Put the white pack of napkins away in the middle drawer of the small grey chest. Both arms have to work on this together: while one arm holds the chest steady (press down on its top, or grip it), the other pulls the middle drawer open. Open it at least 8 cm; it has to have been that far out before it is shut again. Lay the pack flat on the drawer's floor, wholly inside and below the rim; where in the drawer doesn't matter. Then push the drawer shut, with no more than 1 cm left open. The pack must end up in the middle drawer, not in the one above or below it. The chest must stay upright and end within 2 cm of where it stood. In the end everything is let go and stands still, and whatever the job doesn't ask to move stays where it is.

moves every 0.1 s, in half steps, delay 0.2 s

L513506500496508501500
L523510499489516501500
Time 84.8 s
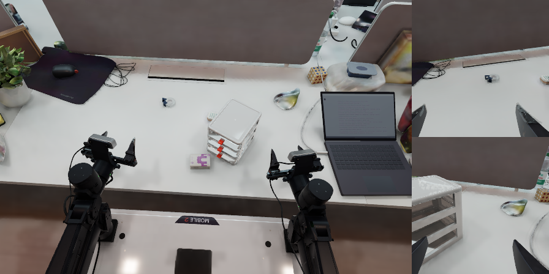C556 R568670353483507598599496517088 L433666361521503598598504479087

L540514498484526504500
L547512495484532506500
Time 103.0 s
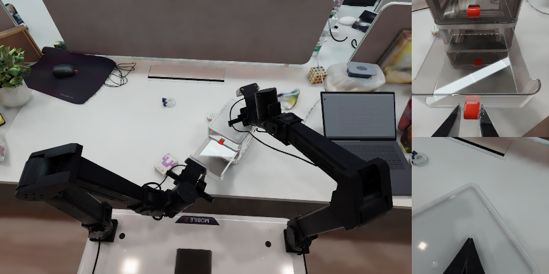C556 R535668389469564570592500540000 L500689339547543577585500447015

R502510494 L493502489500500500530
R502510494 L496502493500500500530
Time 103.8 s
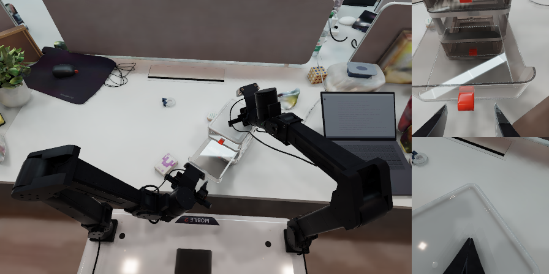C556 R535669389469564570592500540000 L499691336548546575584501445043

R502510494 L501492502
R504510495 L499496502
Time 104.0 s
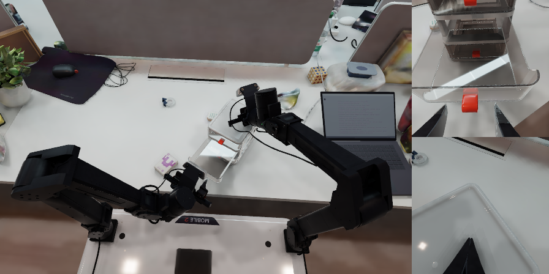C556 R535669389469564570592500540000 L499690337548545576584501446043

R504510495
R504510495
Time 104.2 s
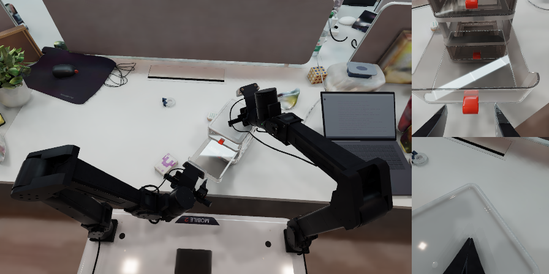C556 R535669389469564570592500540000 L499689337548544576585501447043

R502510494
R502510494
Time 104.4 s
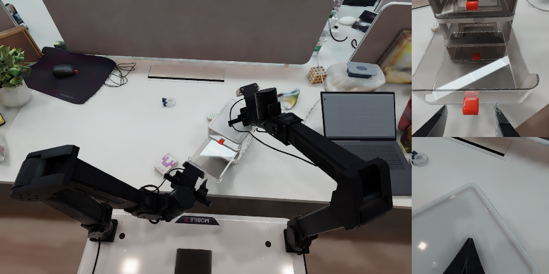C556 R535669389469564570592500540000 L499689337548544576585500447043

R504510495
R502510494 L482488482492502506500
R502510494 L467474463484504512500
R504510495 L447474482476506518512
R504510495 L431486508472506523512
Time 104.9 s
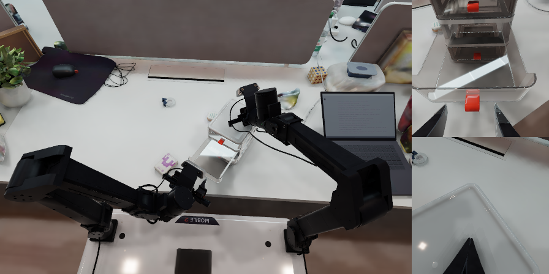C556 R535669389469564570592500540000 L497685334548547574584499446043

R502510494 L434492518474506524507
R502510494 L438504519475510522509
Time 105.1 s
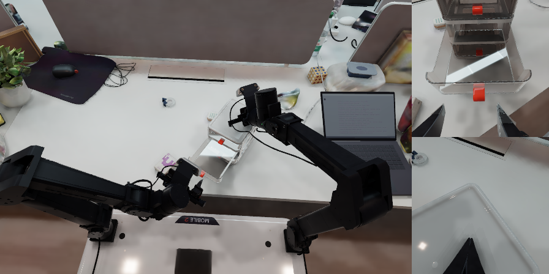C556 R535669389469564570592500540000 L492683334547553571584499445051

R504510495 L436514527475510522509
R502510494 L433518530475510522505
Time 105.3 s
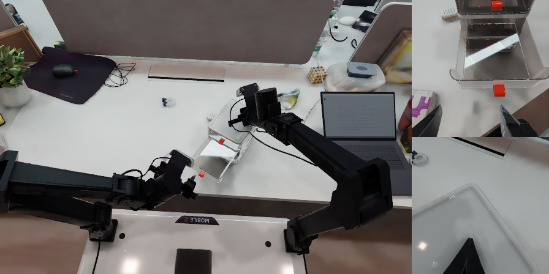C556 R535669389469564570592500540000 L485681338544562565584499445058

R502510494 L460514515483510516500
R504510495 L464520510483512516510
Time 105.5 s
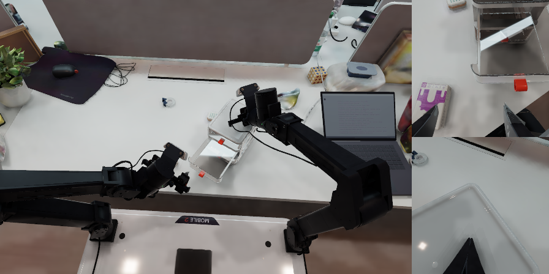C556 R535669389469564570592500540000 L479682341541568561584499445062

R502510494 L460524515481512515510
R502510494 L457524516481512513506
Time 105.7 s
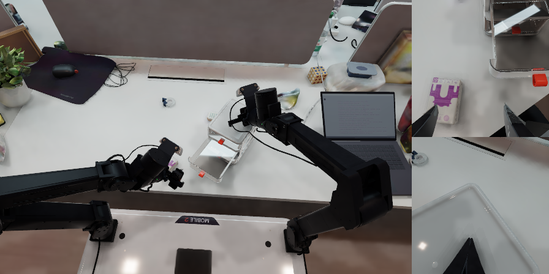C556 R535669389469564570592500540000 L475683343539573557583500444065

R504510495 L467522511484512510500
R504510495 L480516504487510509500
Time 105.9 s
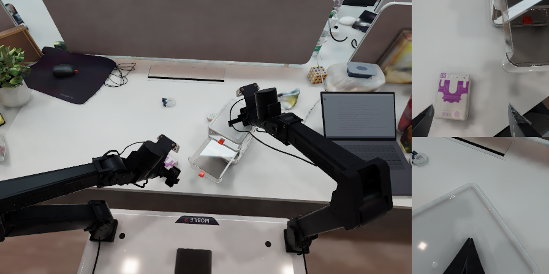C556 R535669389469564570592500540000 L469686345536578551582500443072

R502510494 L487514502489510507507
R502510494 L487514500490508505507
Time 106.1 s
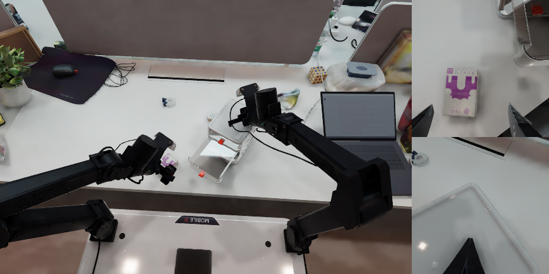C556 R535669389469564570592500540000 L467687347534581548581500441072

R504510495 L487514500491508503505
R504510495 L492512500493506504500
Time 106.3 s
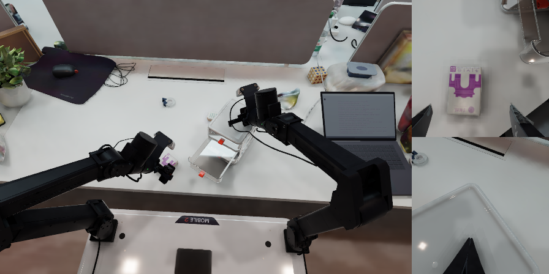C556 R535669389469564570592500540000 L465688347533583545580500440078

R502510494 L494510500493506502500
R502510494 L492510500493506502500
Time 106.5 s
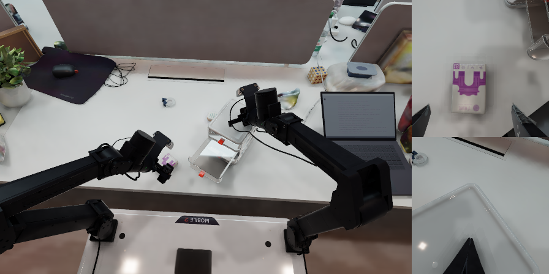C556 R535669389469564570592500540000 L464689348533583544580501440079

R504510495 L492510500493506502500
R502510494 L494508498493506502500
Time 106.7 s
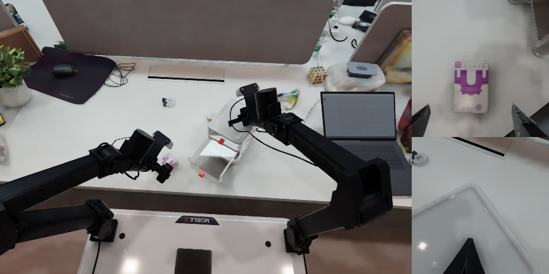C556 R535669389469564570592500540000 L463690349532584543579501439079

R502510494 L499504496494506500500
R504510495 L504502495496504501500
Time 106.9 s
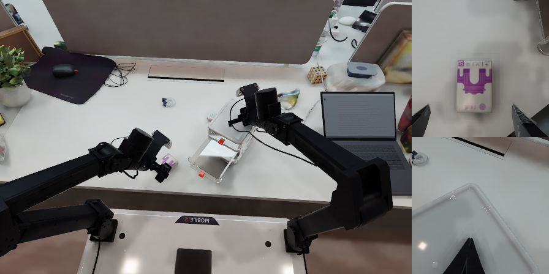C556 R535669389469564570592500540000 L462691349532585542579501439079

R504510495 L504502493
R502510494 L504500495
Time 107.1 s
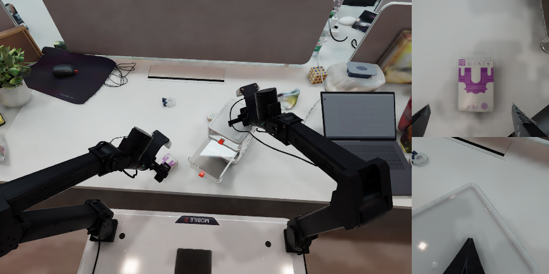C556 R535669389469564570592500540000 L462691349532586541579500438079

R502510494 L502500494
R504510495 L501502496
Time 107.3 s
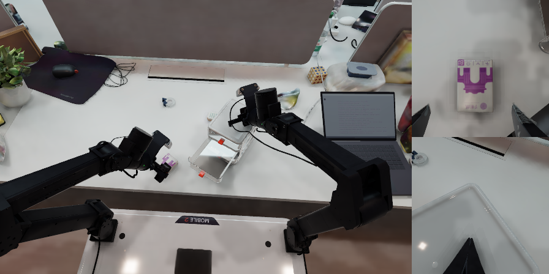C556 R535669389469564570592500540000 L462691349532586541578500438079

R504510495 L501502496
R504510495
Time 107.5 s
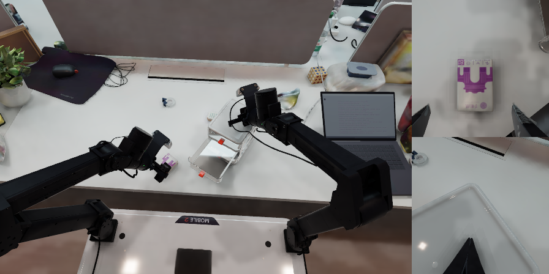C556 R535669389469564570592500540000 L462691349532586540578500438079

R502510494
R502510494
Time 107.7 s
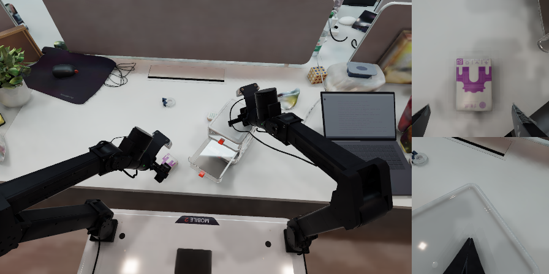C556 R535669389469564570592500540000 L462691348532586540578500438079

R504510495
R504510495 L507520506
R502510494 L511540514500498500500
R502510494 L509530511
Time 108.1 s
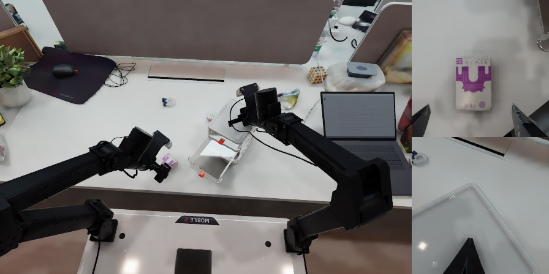C556 R535669389469564570592500540000 L462692349532586539578500438079

R504510495 L511522514
R502510494 L512526516
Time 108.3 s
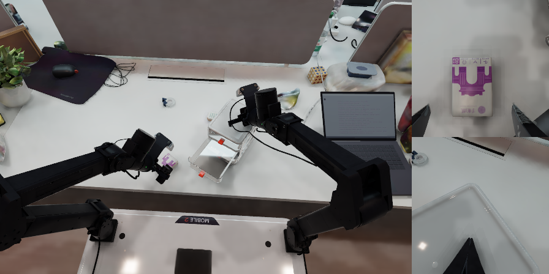C556 R535669389469564570592500540000 L463696349531587538578500438079

R502510494 L511532514501496498500
R504510495 L509524513
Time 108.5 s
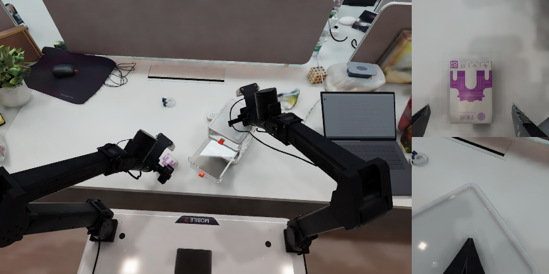C556 R535669389469564570592500540000 L464699350531587538578500438079

R502510494 L505510510
R502510494 L504510507502498499493
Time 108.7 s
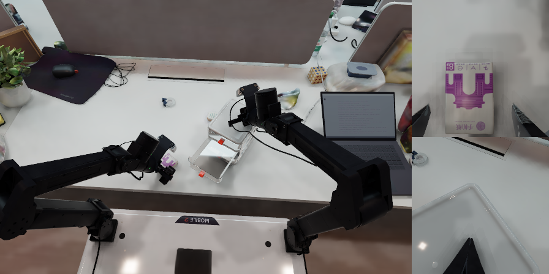C556 R535669389469564570592500540000 L464701351531587538579499438079

R504510495 L504512507502498499493
R504510495 L502514507
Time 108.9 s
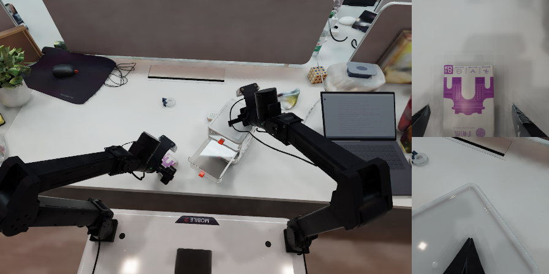C556 R535669389469564570592500540000 L465702351531587539579499438077

R502510494 L504512507
R502510494 L504514507
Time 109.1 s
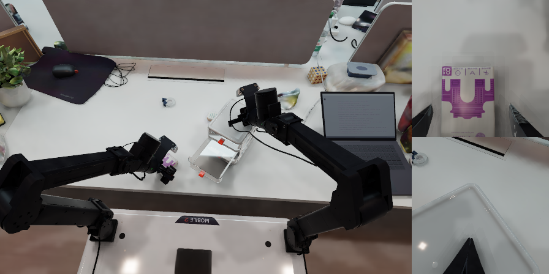C556 R535669389469564570592500540000 L465704352531587539579499438073

R504510495 L502512507
R502510494 L502506507502498499460
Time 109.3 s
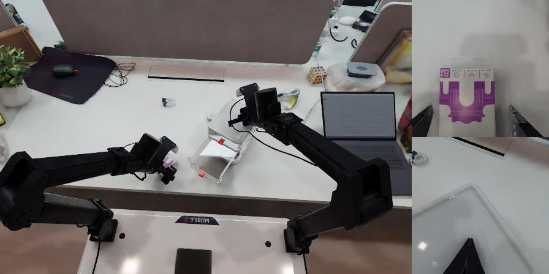C556 R535669389469564570592500540000 L465705352531587539579499438073

R502510494 L501502504502498499460
R504510495 L499500502502498499460
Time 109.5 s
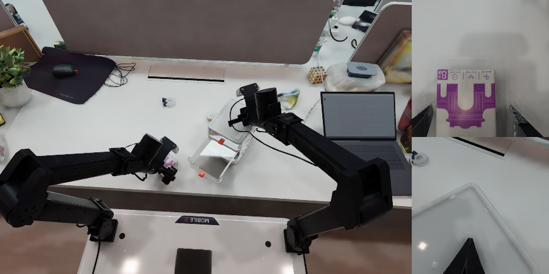C556 R535669389469564570592500540000 L466706352531586539579499438059

R502510494 L499500502500498500460
R502510494 L499500502500498500460
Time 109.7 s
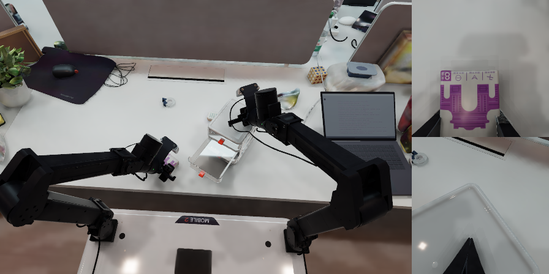C556 R535669389469564570592500540000 L466706353532586539579499438043

R504510495 L498500501500498500460
R502510494
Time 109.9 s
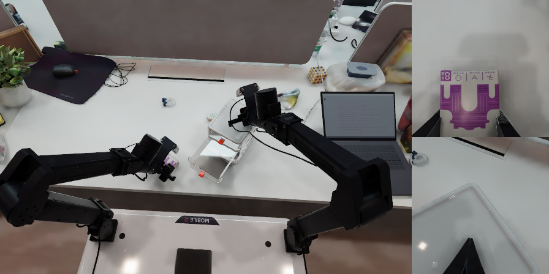C556 R535669389469564570592500540000 L466706353532586539579499438043

R502510494
R504510495
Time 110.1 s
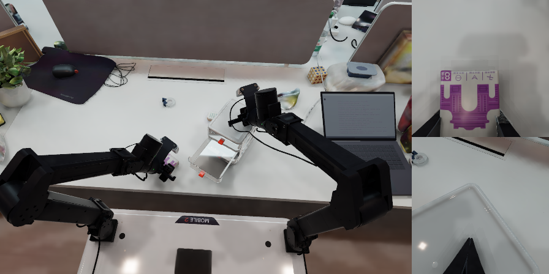C556 R535669389469564570592500540000 L466706353532586539579499439043

R502510494
R502510494
R504510495
R502510494
R502510494
R504510495 L502472501
R502510494 L504442501500498500490
R502510494 L520410502499488502490
R504510495 L532400497494480505490
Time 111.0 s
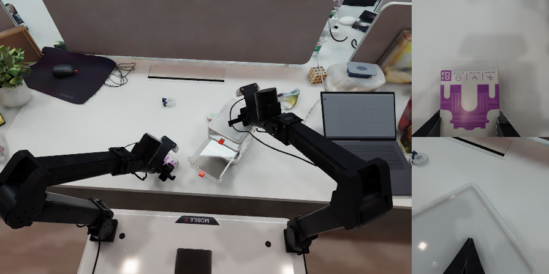C556 R535669389469564570592500540000 L466703353532586540579499439043

R502510494 L542398494493474504490
R502510494 L544404492493472504490
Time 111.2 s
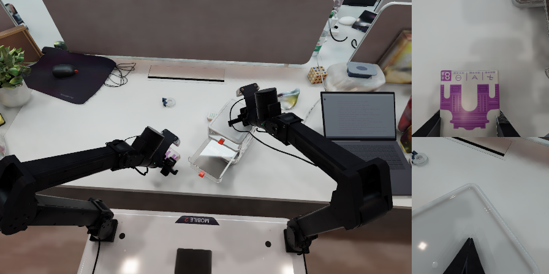C556 R535669389469564570592500540000 L471690354530586542582499443043

R504510495 L553412489494472505490
R504510495 L560416487497470503490
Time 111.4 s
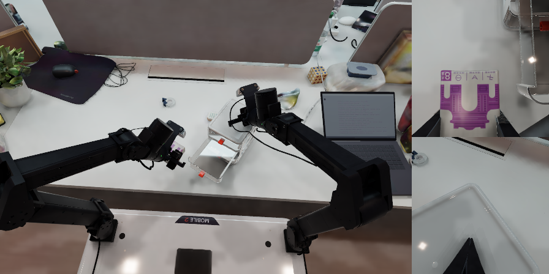C556 R535669389469564570592500540000 L476680353526587543586499449043

R502510494 L572428484499474504490
R502510494 L580438482501478502490
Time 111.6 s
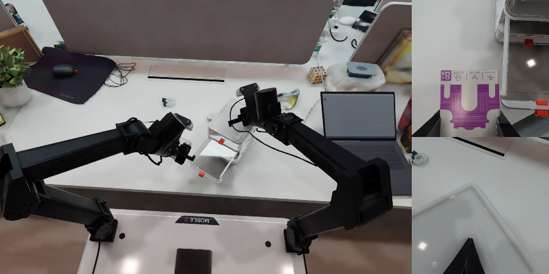C556 R535669389469564570592500540000 L483671352523587544590499456043

R504510495 L574482485501494502490
R502510494 L562518489504510501490
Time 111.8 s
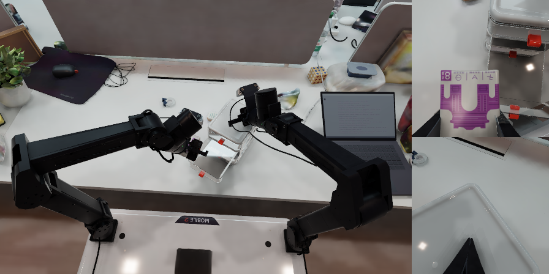C556 R535669389469564570592500540000 L492665351520587546592500461043

R502510494 L556534496504518501490
R504510495 L552544499504520499490
